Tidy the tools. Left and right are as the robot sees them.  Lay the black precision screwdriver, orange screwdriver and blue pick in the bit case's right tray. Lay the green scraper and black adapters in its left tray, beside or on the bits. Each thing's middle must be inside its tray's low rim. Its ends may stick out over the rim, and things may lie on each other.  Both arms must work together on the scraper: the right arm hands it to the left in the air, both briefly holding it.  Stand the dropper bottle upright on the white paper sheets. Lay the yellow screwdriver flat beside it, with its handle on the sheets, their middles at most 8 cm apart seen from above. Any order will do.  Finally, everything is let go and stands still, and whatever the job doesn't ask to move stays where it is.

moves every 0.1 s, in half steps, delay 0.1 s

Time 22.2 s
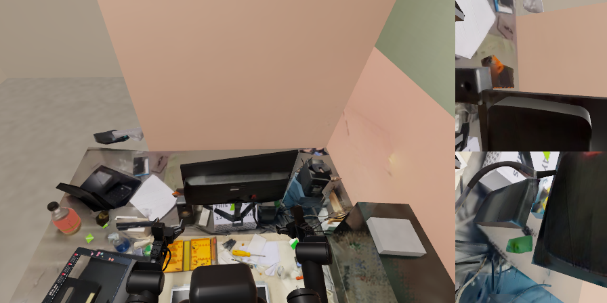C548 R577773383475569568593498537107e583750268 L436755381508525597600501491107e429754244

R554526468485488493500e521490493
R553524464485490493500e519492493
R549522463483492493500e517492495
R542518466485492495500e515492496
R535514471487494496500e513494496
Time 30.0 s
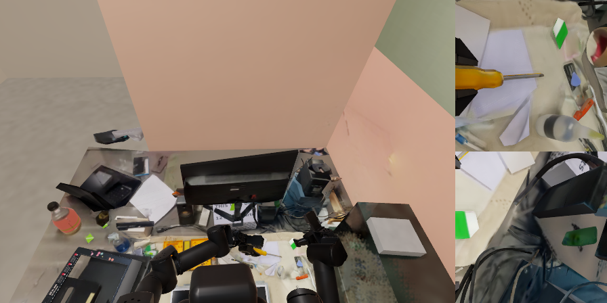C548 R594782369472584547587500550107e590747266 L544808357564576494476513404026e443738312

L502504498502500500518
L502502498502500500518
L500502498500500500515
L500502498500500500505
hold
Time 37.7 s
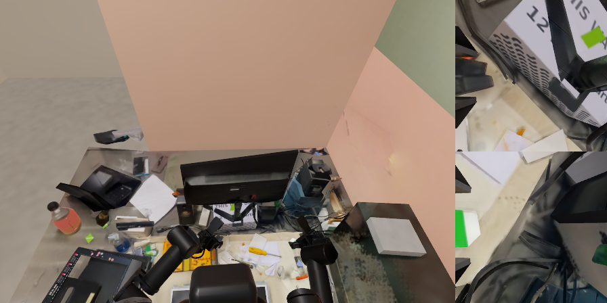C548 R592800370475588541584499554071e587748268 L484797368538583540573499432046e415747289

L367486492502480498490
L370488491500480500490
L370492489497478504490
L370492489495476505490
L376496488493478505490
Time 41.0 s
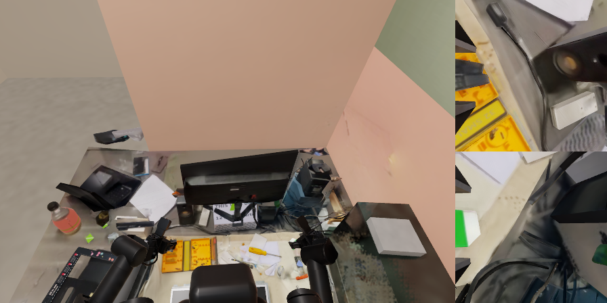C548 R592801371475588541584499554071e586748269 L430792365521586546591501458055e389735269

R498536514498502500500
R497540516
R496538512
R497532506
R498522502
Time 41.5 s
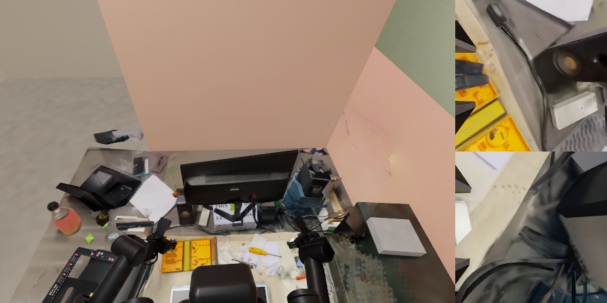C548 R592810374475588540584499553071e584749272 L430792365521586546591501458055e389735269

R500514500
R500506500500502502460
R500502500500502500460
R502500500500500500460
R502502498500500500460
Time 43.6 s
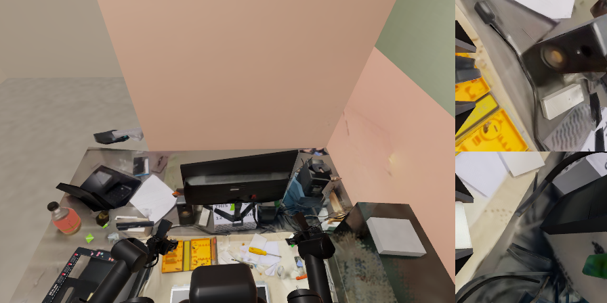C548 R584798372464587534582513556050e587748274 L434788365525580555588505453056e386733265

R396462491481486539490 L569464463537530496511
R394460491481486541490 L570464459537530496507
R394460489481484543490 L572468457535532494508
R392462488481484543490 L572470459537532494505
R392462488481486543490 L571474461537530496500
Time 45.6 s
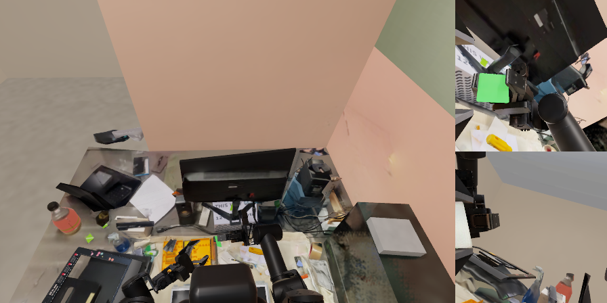C548 R489766358406474478468590530050e558748300 L476765348574514566551554433071e384729250

R506502501
hold
hold
hold
R500494486500498502490 L506494487
R499488471497498504490 L512488474
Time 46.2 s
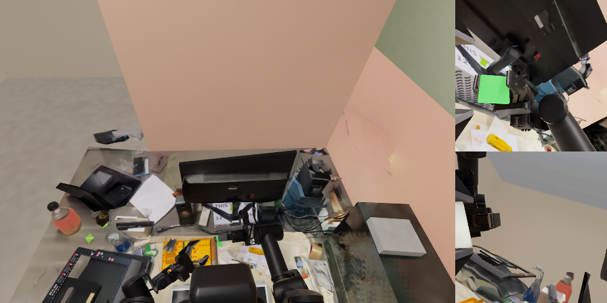C548 R490765357406474477468590530050e559748298 L477764347574513566550555433071e384729249

R497482455495498505490 L519484459
R497478447495498507490e526516456 L522480451
R498480449495498507490e531512460 L522480451
R500488451496496501490 L520482455
R498490465 L513488468
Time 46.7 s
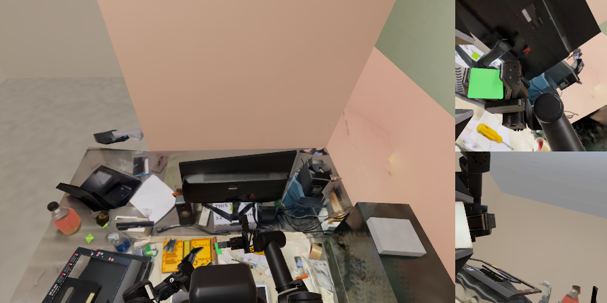C548 R489760345408468476463589525050e563751291 L482759336573513566550555433071e382725246

R499492480499500504490 L510492477
R501496492e517498497 L504498488
Re516496503 L501500496
R502506500
hold
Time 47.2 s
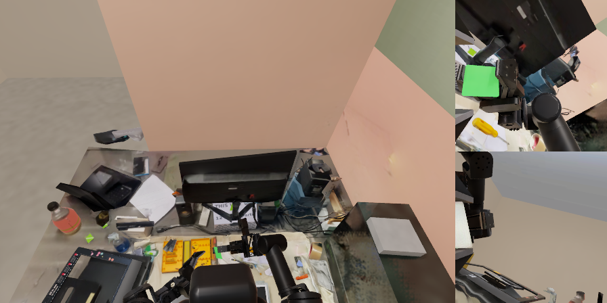C548 R489759343409466476461589525050e565752288 L483758333574513566550555433071e382725245

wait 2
L513504508
L526508514502500502500
L535508522
L536510526
L532506526
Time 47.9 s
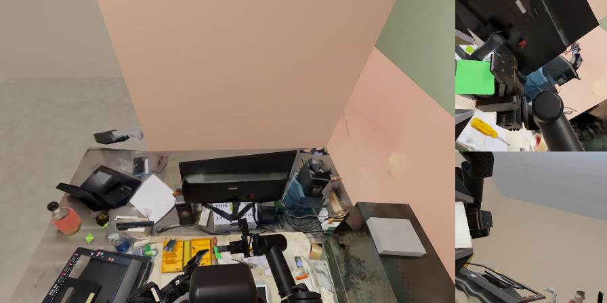C548 R489759343409467476461589525050e565752288 L489761337573514566550555433071e386730245

L527504523
L518502515
L511502510
L505502505502502502460
L502500502502502502460
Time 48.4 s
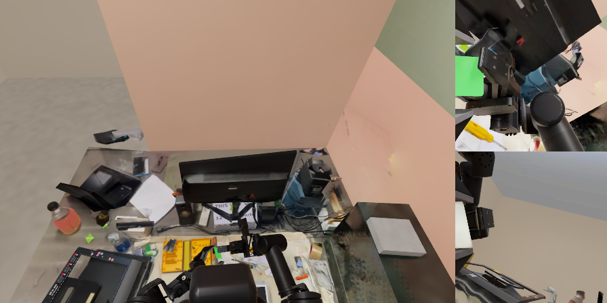C548 R489759343409467476461589525050e565752288 L493761341574514566549556433061e391736247

L500500500500500500460
L502502498500500500460
L502502498500500500460
L502500498500500500460
hold
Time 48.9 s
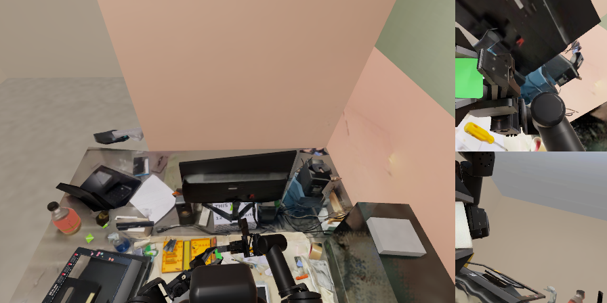C548 R489759343409467476461589525050e565752288 L493761341573514567549556434044e391736247

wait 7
R500498500500498500516
R500498500500498500516
R500500498500500500513
hold
hold
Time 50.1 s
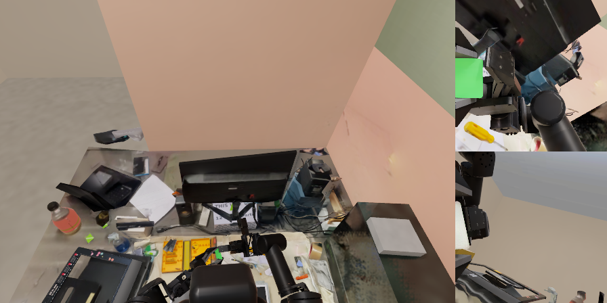C548 R489759343409467476461589525065e566752288 L494761341573514566549556434044e390735247

hold
hold
R519506505500500498500 L485500491498500502490
R537512510503500496500 L469500481495500503490
R549520512504508488500 L448508485490496511490
R551522510505514483500e552494480 L437516492483494517490
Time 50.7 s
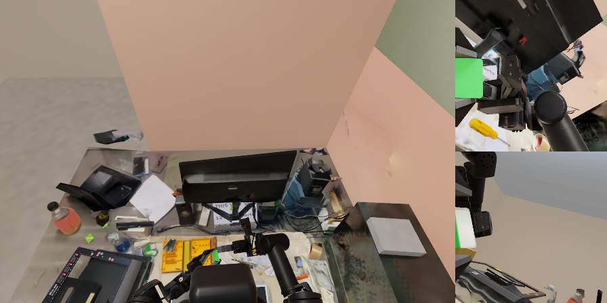C548 R494761344407471477465590527065e569751286 L488762338573519566548555431044e386730247

R552520504504522476500e550498455 L426524504475494526490
R548522502505528468500 L423530514470492532490
R543514497507532467500 L421530522470490534490
R541512497507534467500 L423530522468492533490
R539510496507536467505 L421530525468492533490
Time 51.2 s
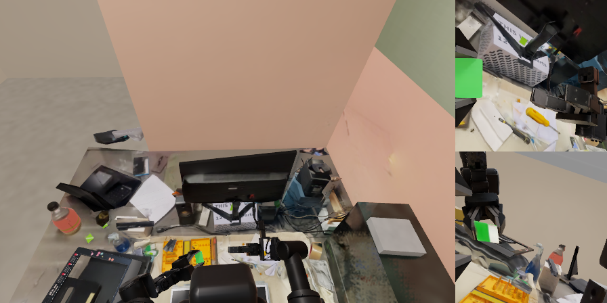C548 R506766346400499501500593537065e575752272 L468772340557557559539544420044e377720251

R539510496507536467505e497502418 L420530529470490534490
R539508496507536467505e497498420 L422532532470490534490e506518550
R544516493506534464500 L424536530470492534490
R539510494506534466500 L424540532470490534490
R539510496506536464500 L424542532470490534490
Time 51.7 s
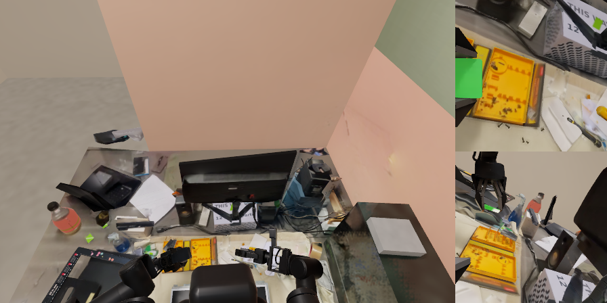C548 R514769345409527531538585537070e571753254 L449783344533585542535531411044e377721263

R537510496508536465500e480484424 L430542529470492532490
R538510492507534467500e493478422 L433544527473492530490
R539518484502532466500 L447544524480494523490
R535516485501534468500 L461544518485496518490
R533514483497536469500e473470431 L478542509492498509490
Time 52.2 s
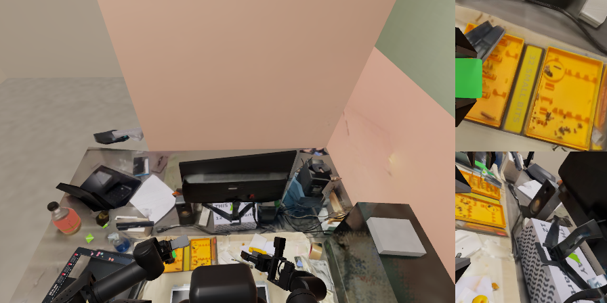C548 R527774345441553561576562519071e562748235 L432796349507598519535516408044e380723280

R531518475493536470500e489464431 L491538507
R533520471493536470500 L494532501
R531520469490536472500 L496524499
R527520470490536474500e497468455 L498514500
R529520472490534472500e500472464 L498508502
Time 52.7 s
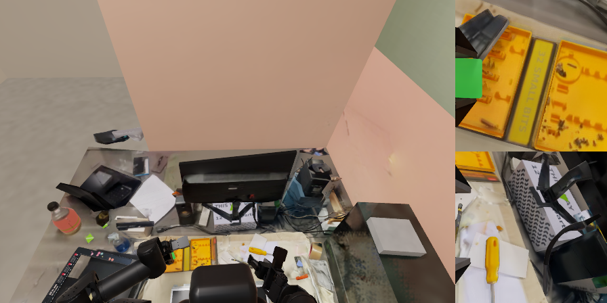C548 R539778340485569571592537484071e557741221 L431803350506598519535515407044e382725282

R525522470490534472500 L498504502500498502514
R525520472492534472500 L498502502500498502512
R523524471490536474500e497496495 L498500502500500500510
R527524472490536474500e501506506 L495498503
R526522476490534472500 L493480503
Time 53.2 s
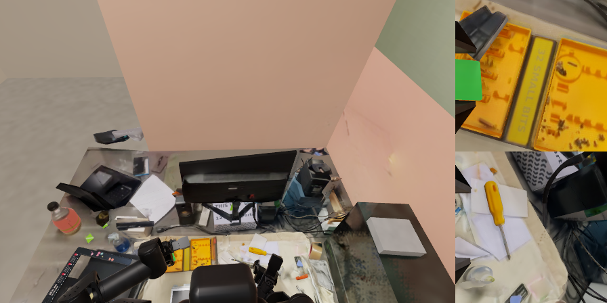C548 R548783333525573564587511453071e555737216 L432803350505598518535515407054e382725282

R528522476490534472500 L491462503500496498500
R521520481494530477500e501522529 L481444505501490492500
R521518485493526479500e507524532 L469436501502484486500
R513512492495518483500 L450436498504476478500
R506508499498510489500 L438438498503470472500
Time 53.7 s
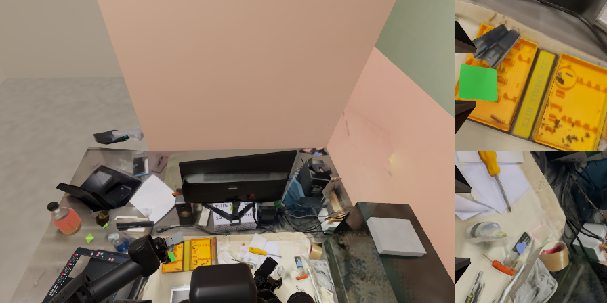C548 R557788327559567546570488429071e554741221 L428792349513597518543511411054e378720277

R500504500e528512517 L431448499502470474500
Re542510517 L437456500502472478500
R499500506 L452472496500480486500
L467482501502486490500e501502468
L486492498501494494500e503508482
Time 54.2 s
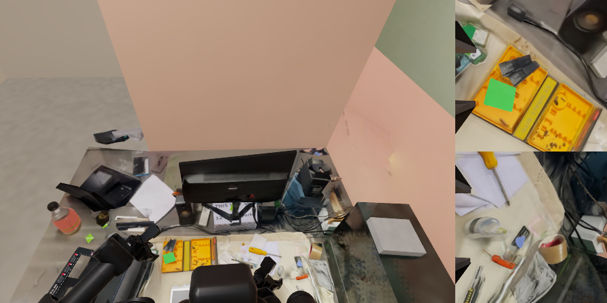C548 R557788327562565543567485427071e558743225 L416781348528593523562501422054e373714263

Re513502504 L494498501
Re513502504
hold
hold
hold
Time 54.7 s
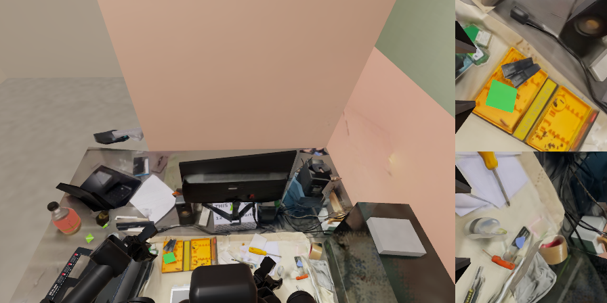C548 R557788327562565543567485427071e559744226 L414781348529593524564500423054e373715260

R511512508502502498500
R524524514503504496500
R535532520503506496500
R539532525505506497500
R533530522e528512527
R527526519e534510526
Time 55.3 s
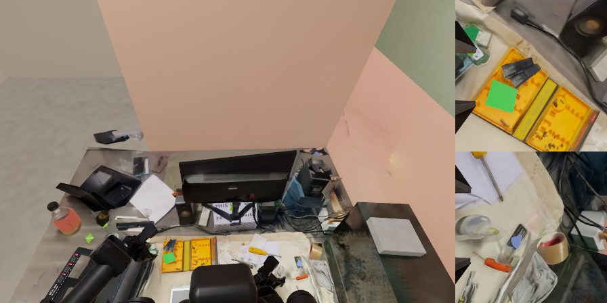C548 R564796331565563542563486424071e560746229 L414781348529593524564500423054e373715260

R527520519
R526520516
R520514511
R515510509
R507504505500500500460e516502511
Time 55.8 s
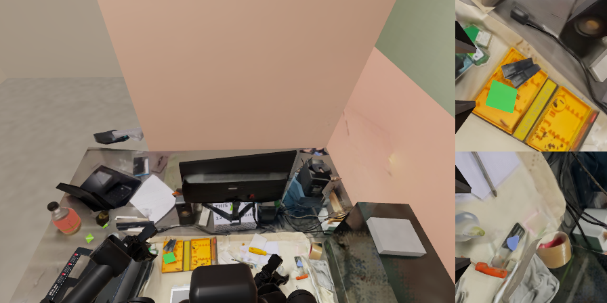C548 R569800334565563543564485424071e565747233 L414781348529593524564500423054e373715260

R504502503500500498460e517502509
R499498504500498498460
R498500500500500500460
R500500500500500500464
R500500500500500500464
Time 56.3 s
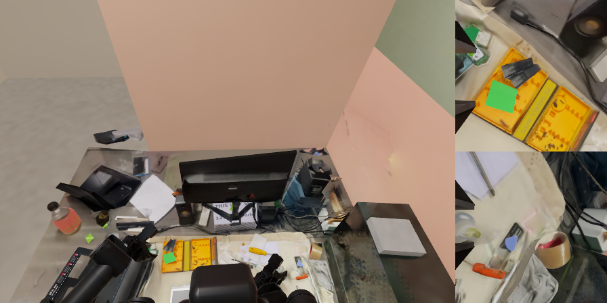C548 R570801335565562543564485424036e567747234 L414781348529593524564500423054e373715260

R500500500500500500464
R500484500
R500470500
R502454502
R502448500
R502458500
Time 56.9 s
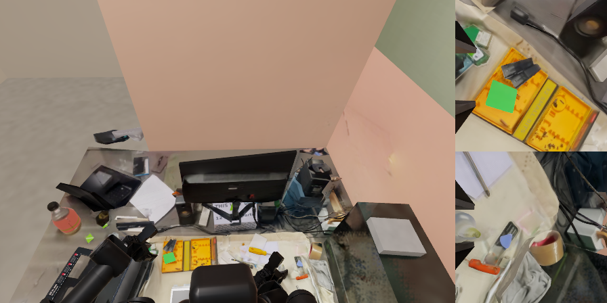C548 R569794335565563542564485424036e568747234 L414781348529593524564500423054e373715260

R502472500
R502488500
R502494500
hold
hold
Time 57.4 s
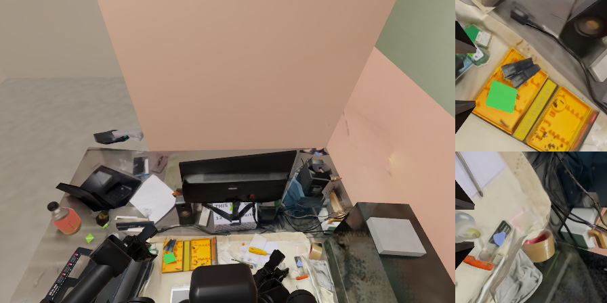C548 R570789335565562543564485424036e570747234 L414781348529593524564500423054e373715260

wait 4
R495498519500488500490
R489498541500474500490
R485492564502462500490
R481490576502456500490
R482490582502452498490e545502544
R482494584502450498490e547498548
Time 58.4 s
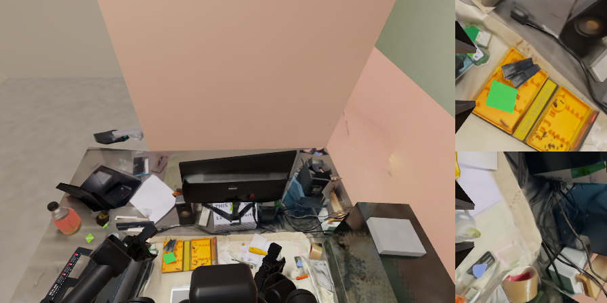C548 R564789350546563562586485452036e580746242 L414781348529593524564500423054e373715260

R483500578502452500490
R485506577502454498490
R490516559500464498490
R491524543500474498490
R492534523500486498490
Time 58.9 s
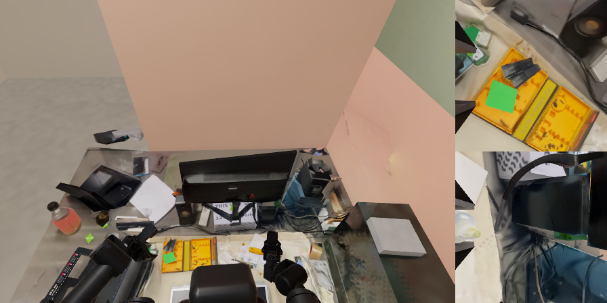C548 R560792366520563575598486486036e591744252 L414781348529593524564500423054e373715260

R496538510500494500490
R496536501
R500528500
R498518502e486508498
R496510501e486508498
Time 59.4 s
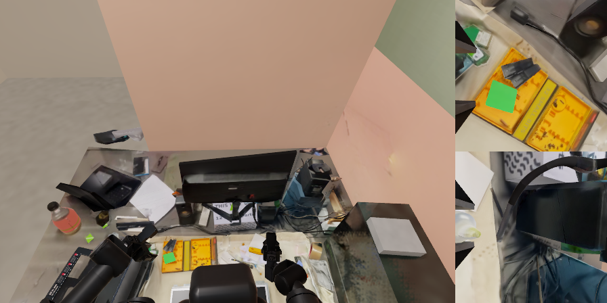C548 R560799368518562576598485489036e592744254 L414781348529593524564500423054e373715260

R496506499500500500530
R500504500500500500530
R496504499498500502526
R496504499498500502509
hold
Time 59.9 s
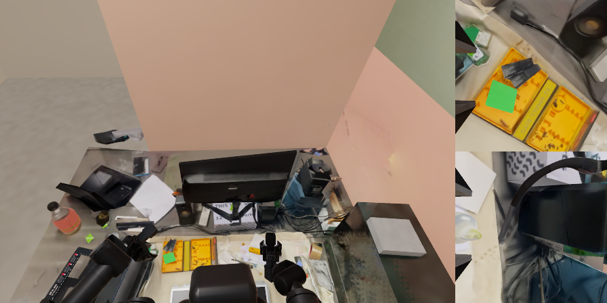C548 R560800367518563576598485489064e590745254 L414781348529593524564500423054e373715260

hold
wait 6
R496488485
R493476470
R495468455500500502500
R501464445500502502500
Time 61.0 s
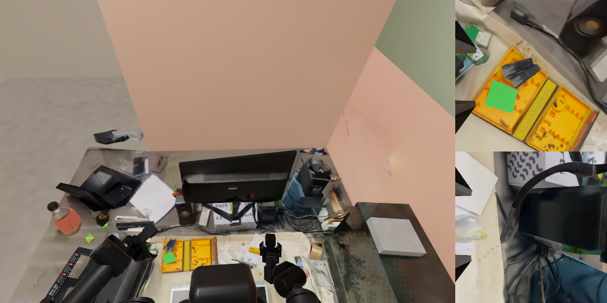C548 R559797364518563576598486488065e591744251 L414781348529593524564500423054e373715260

R523472437497510508492
R540480432491514515492
R568492432487522520485
R585500437484528524489e489470429
R593508452480532521488e477490454
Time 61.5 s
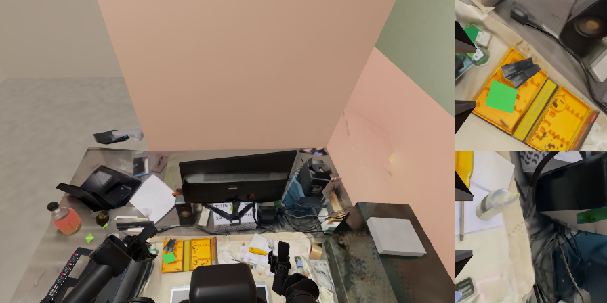C548 R570792347518573566596500473050e594738238 L414781348529593524564500423054e373715260

R593512467479534519493
R589514490476536512495
R585518504472534510500
R568514519478528509500
R560512520481526505500
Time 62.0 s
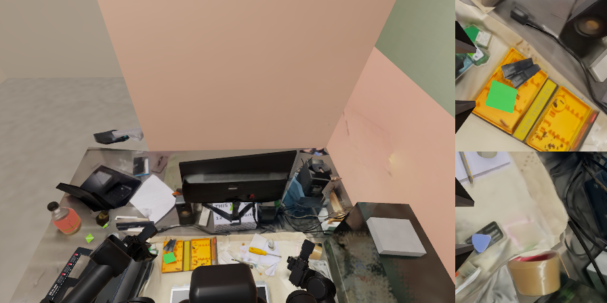C548 R591797343524588540584502445043e591740239 L414781348529593524564500423054e373715260

R538508514487516504500
R524504512493510503500
R514502502496504501500
R506500503
hold
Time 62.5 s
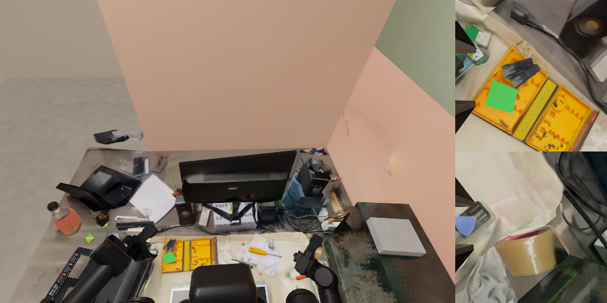C548 R596798344525592532579500438042e591743246 L414781348529593524564500423054e373715260

hold
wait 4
R498516502500502498500
R497534504502504498500
R493548505
R497550504500504502500
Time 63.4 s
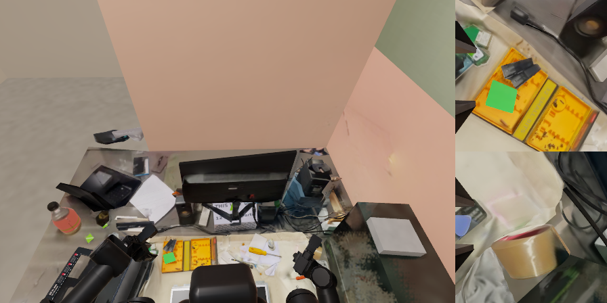C548 R597804345527591532578500437042e590744247 L414781348529593524564500423054e373715260

R497540504
R496530501
R498520502
R498514500
R498510498
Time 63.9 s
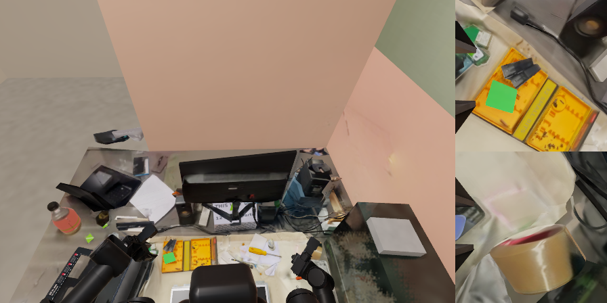C548 R597810346527591532577500436043e589745248 L414781348529593524564500423054e373715260

R497512495
R497510495
R497510493
R497510493
R497510493
R497510493
R497510493
R497510493
R497510493
R497502493498500500490
R497496493498500500490
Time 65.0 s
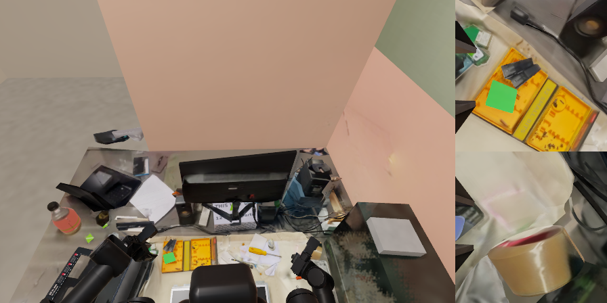C548 R597810347527591533577500436042e588745248 L414781348529593524564500423054e373715260

R497498493498500500460
R499500496500502500464
R501502496498502500474
R501502496498500500474
R501502496500500500474
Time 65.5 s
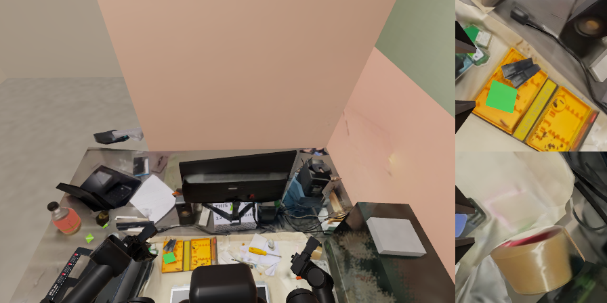C548 R597810346527591532577500436027e588745248 L414781348529593524564500423054e373715260

R501488496
R501472496
R500456500
R502450502
R504460503
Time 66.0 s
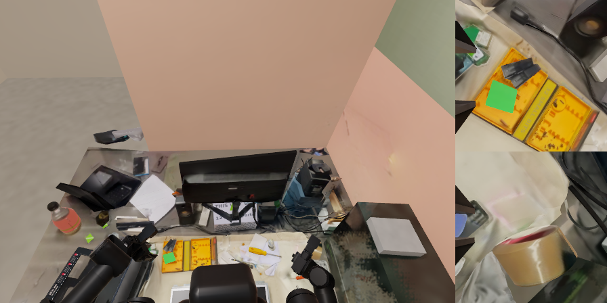C548 R596803346527591531577500436027e589744247 L414781348529593524564500423054e373715260

R504474501
R502486500
R502494500
hold
hold
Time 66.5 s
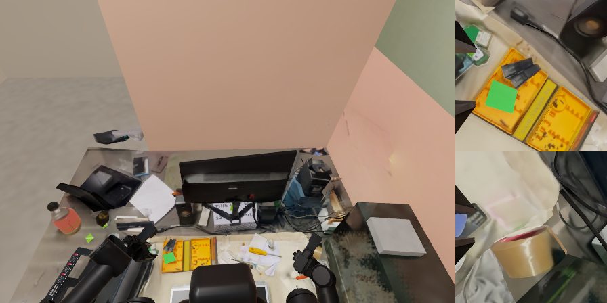C548 R596799346527591532577500436027e589744248 L414781348529593524564500423054e373715260

R471496501499496504490
R440496504499490508490
R403496508500482510490
R385494509500480512490
R371492509500478514490
R369492511500478514490
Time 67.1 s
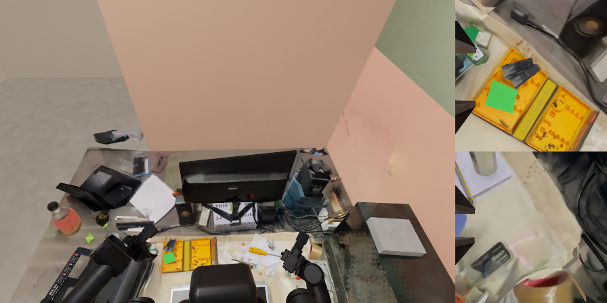C548 R574798347514593534585506447027e585747251 L414781348529593524564500423054e373715260

R365492510499478516490
R365492510499476516490
R366492514500476514490
R368494517500478512490e482512548
R369496521503476509490e485510554
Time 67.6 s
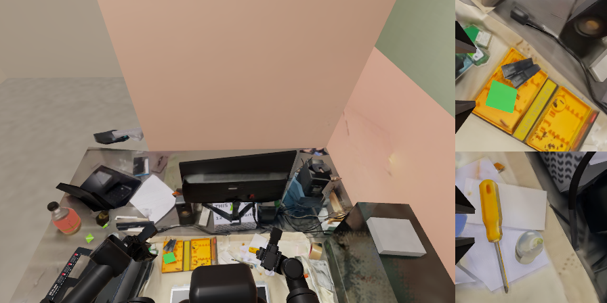C548 R540797350495594534592517465027e576752260 L414781348529593524564500423054e373715260

R374500526505474505490
R371500535508474503490
R370502539510474502490
R370502539510474502490e463500577
R372502538510474502490e466494582
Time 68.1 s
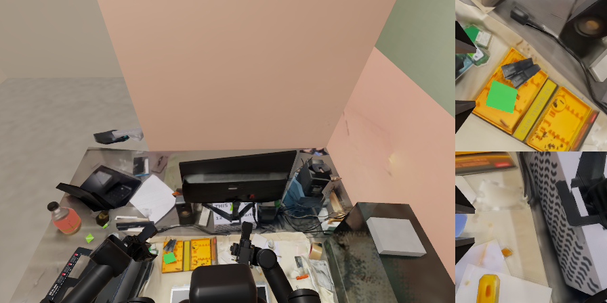C548 R511797358487592538597520486027e568754273 L414781348529593524564500423054e373715260

R377500543510474500490
R374500542510474500490
R378502539510474500490
R387506534510476500490e455474578
R415516526506482499490e473474566
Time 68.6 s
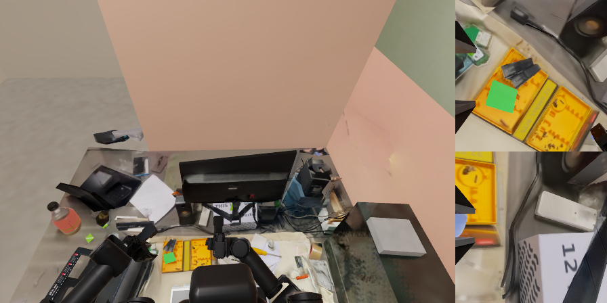C548 R481799368478588542597520509027e556751291 L414781348529593524564500423054e373715260

R440524521506486499490
R466532511504494499490
R484536501
R494530499e509490518
R496522499e515488523
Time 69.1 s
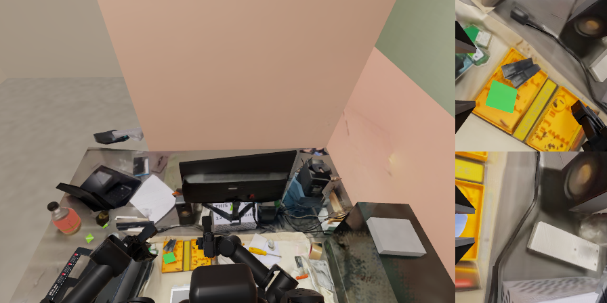C548 R469807371474587542596520517027e551748300 L414781348529593524564500423054e373715260

R504514503
R500508498
R498504498500498500514
R500504498500498500511e505496507
R500504498498500500509
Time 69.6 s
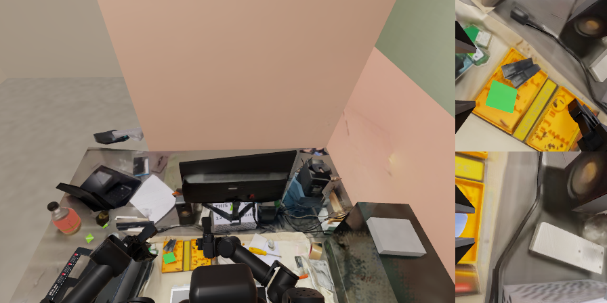C548 R469808372474587543596520518032e553746303 L414781348529593524564500423054e373715260

R504504501
R502504498
R502504498
R502504498
R502504498
R502504498
R502504498
R502504498
R502504498
R502504498
R502504498
R502504498
R502486498
R505468497
R519452493502508502500
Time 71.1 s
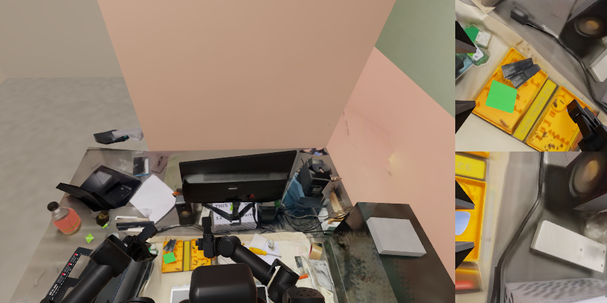C548 R470806371476588542597519517037e556747302 L414781348529593524564500423054e373715260

R536450490504514503500
R567466477501522504500e564512466
R588474468501530504500e575514450
R606488461502534500500
R607490455500538502500
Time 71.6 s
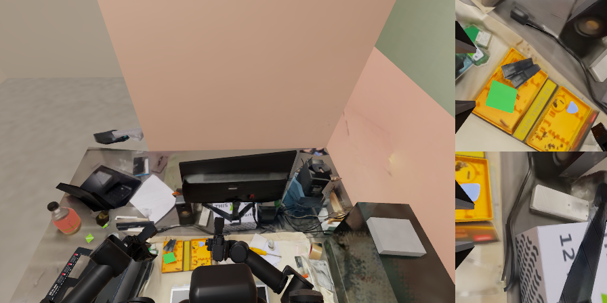C548 R490798366486586548598519495037e569749292 L414781348529593524564500423054e373715260

R613492454500540502500
R613492456501538504500
R613494454501538504495
R617494454500540502495e540494403
R615494454500538502495e532490404
